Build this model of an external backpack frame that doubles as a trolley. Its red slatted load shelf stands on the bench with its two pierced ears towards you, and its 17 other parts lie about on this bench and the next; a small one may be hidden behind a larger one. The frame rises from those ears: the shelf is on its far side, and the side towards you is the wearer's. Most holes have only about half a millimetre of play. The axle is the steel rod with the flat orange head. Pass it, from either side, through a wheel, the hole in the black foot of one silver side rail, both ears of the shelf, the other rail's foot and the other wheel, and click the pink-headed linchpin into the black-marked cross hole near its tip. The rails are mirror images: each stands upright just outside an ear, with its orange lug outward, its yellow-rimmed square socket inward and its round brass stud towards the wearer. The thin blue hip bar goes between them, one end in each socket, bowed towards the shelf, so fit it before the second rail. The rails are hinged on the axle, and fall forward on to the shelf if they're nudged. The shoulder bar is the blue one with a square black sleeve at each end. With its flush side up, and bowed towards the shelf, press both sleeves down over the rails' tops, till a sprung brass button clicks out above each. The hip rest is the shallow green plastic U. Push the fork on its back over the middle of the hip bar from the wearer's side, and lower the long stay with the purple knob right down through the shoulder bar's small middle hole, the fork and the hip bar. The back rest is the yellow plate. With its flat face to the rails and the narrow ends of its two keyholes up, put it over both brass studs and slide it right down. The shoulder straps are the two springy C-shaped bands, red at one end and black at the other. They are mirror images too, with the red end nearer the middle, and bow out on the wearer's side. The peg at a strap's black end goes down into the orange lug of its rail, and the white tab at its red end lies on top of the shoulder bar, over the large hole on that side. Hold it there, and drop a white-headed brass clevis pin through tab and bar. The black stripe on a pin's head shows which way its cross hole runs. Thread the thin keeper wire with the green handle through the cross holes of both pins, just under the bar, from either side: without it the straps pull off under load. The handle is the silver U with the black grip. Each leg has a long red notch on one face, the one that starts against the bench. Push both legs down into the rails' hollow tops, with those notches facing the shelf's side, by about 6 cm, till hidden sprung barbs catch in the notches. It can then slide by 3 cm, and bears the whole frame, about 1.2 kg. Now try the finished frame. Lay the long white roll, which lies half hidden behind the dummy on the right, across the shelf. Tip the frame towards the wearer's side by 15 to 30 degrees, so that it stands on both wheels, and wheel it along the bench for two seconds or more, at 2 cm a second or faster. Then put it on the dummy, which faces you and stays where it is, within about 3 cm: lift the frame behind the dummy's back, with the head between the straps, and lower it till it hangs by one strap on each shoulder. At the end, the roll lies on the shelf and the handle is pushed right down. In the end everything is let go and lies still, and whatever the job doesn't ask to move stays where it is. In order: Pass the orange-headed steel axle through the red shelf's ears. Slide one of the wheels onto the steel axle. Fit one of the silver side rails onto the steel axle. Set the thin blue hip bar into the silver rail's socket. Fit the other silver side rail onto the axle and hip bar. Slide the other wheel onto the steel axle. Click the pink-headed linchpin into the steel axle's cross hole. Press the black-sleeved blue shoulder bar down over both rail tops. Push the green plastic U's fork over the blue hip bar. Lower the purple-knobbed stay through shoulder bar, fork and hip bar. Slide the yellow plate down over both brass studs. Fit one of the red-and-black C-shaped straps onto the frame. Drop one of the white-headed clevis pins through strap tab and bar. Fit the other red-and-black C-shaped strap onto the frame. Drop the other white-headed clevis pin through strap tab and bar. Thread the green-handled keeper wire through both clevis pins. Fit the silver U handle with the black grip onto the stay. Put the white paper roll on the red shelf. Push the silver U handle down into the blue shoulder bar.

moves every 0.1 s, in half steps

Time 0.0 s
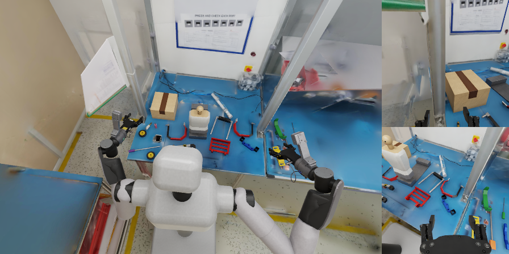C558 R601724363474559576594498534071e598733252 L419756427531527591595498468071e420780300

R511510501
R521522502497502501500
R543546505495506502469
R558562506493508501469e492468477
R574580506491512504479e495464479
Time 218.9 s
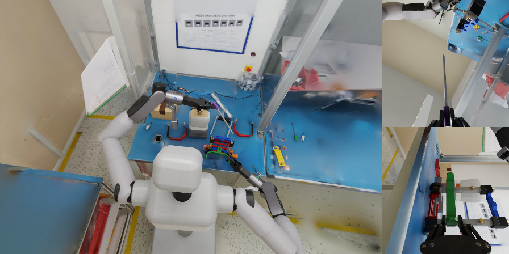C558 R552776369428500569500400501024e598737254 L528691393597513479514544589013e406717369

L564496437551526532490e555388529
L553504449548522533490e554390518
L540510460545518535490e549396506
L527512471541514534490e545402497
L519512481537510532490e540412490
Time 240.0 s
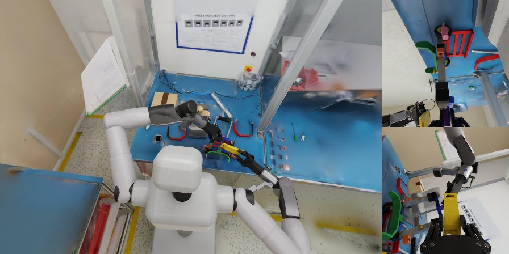C558 R555740362422482560526404506035e598726249 L540740383570570485523497597013e418695373

R461556518512480470490
R454558525511484472490
R450558530510490473490
R455548524506494481490e540480544
R464538517504494484490e541464542
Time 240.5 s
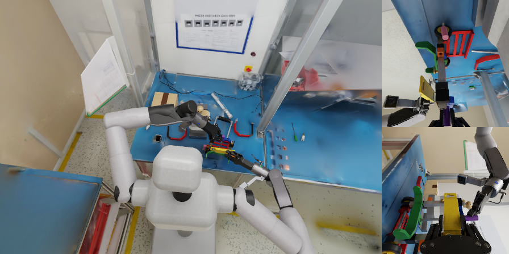C558 R545754368414498551503400500035e604732259 L540740383570570485523497597013e418695373

R476528510499502490490
R491510516498516499490
R499502515499518502490
R499502511499514502490
R500500504500506500490
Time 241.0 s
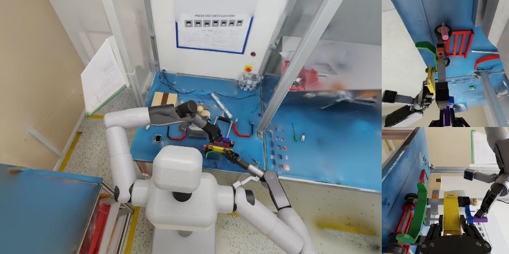C558 R543757372420500560500400500035e604730259 L540740383570570485523497597013e418695373

hold
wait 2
R501500503
R503500506502502501490
R504500505
hold
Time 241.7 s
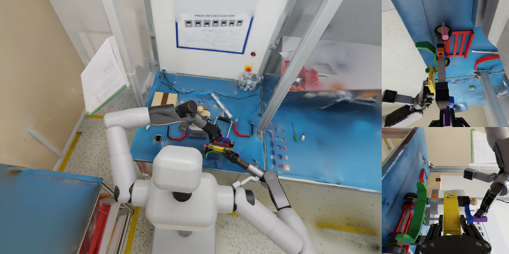C558 R543757372420499560500400499035e604730258 L540740383570570485523497597013e418695373

hold
hold
hold
hold
hold
R499500502
R499502502
hold
hold
hold
hold
R498498499
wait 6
R501500503
R502500505
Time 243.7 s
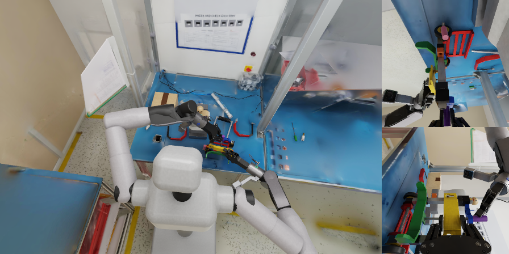C558 R543757372420499560501400499035e604730259 L540740383570570485523497597013e418695373

R502500505
R503502506
R503502506
R503502504
hold
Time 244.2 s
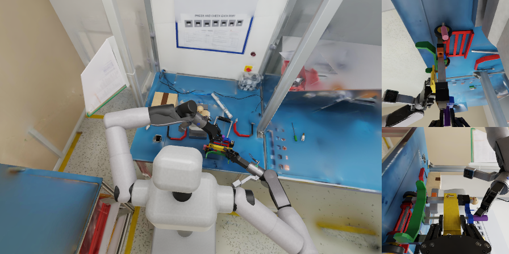C558 R544757373420499560501400499035e605730260 L540740383570570485523497597013e418695373

hold
hold
R502502505
R503502511
R502500508
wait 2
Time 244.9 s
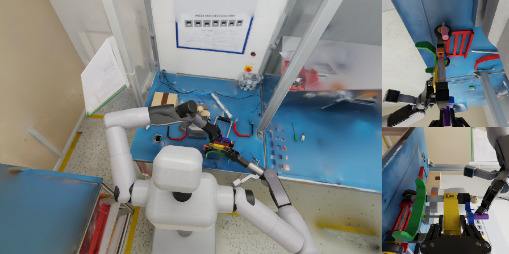C558 R544757375420499560501400499035e606730261 L540740383570570485523497597013e418695373

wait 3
R500506500
R500510500
R500512500
R500512500
R500512500
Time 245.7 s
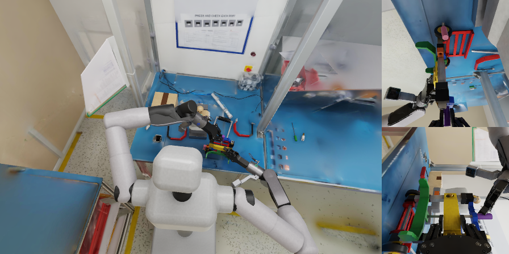C558 R544759375420499560501400499035e606731262 L540740383570570485523497597013e418695373

R500514500
R500508500
hold
hold
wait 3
R500502500500500500514
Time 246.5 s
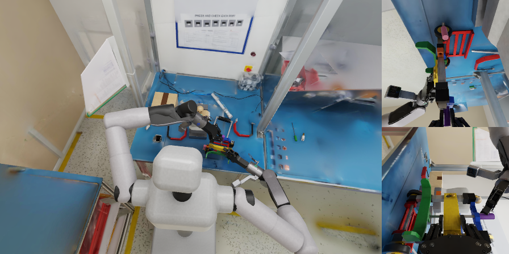C558 R544760375420499560501400499035e606731262 L540740383570570485523497597013e418695373

R500502500500500500514
R500502500498500499511
hold
R498496499
R498496499
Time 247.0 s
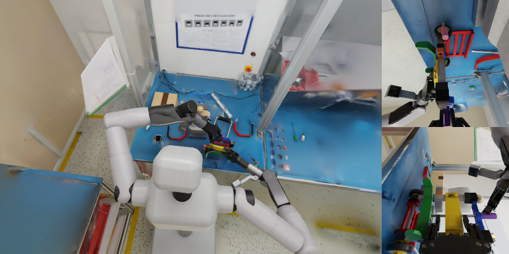C558 R544761375420500561500400500047e606731262 L540740383570570485523497597013e418695373

R498496499
R507494492
R517496486
R529496479 L500502500498500499514
R537498474 L500502500498500499511
R533498477 L490494501500500500508
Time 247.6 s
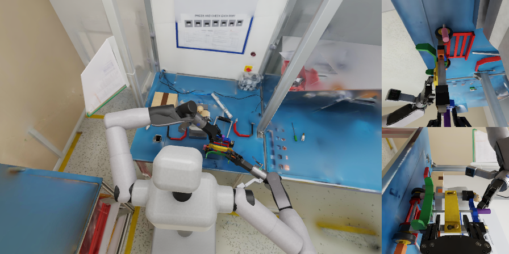C558 R549761371420500560500400500047e604731259 L540742383570570485523498597022e418695373

R527498483 L485476503
R516498491 L477466506
R506498497e505486503 L472458505
Re509484505 L476460507
L480466507
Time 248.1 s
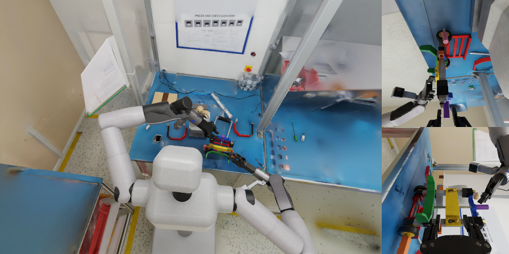C558 R553762369420500560500400500047e604729257 L533736384570570485523498597022e413693371

R500496500 L489476503
R500494500 L497484501
R500494500 L502488496
R500494500 L501488498
R499494502 L501488498
R499494502 L501488498
